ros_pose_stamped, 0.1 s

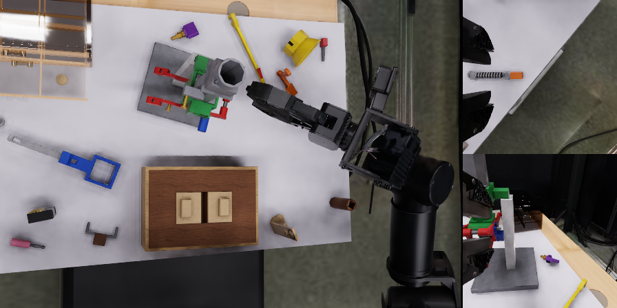R 420 -58 196, 45 76 -46, -13 -46 -88, 26. L 342 412 102, 0 1 -100, 76 65 1, 35. Camera 292 202 876, 4 -30 -95, -1 -95 30
right_pose: {position: {x: 0.4197, y: -0.0582, z: 0.1957}, orientation: {x: -0.838, y: 0.173, z: -0.168, w: 0.489}}
right_gripper: {position: 0.0264}
left_pose: {position: {x: 0.3420, y: 0.4118, z: 0.1017}, orientation: {x: 0.419, y: 0.908, z: 0.004, w: 0.001}}
left_gripper: {position: 0.0354}

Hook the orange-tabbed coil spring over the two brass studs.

right_pose: {position: {x: 0.4195, y: -0.0582, z: 0.1958}, orientation: {x: -0.838, y: 0.173, z: -0.168, w: 0.489}}
right_gripper: {position: 0.0263}
left_pose: {position: {x: 0.3286, y: 0.4238, z: 0.0751}, orientation: {x: 0.416, y: 0.909, z: 0.002, w: -0.002}}
left_gripper: {position: 0.0356}
